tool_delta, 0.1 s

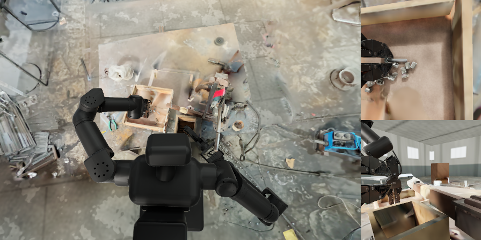R 52 1044 275, -66 14 74, 9 99 -11, 17. L -232 1229 426, 0 100 0, 23 0 97, 12. Camera 1254, 1 95 30, 100 -1 0

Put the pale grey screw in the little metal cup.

R500500500500500500499 L500500500500500500488
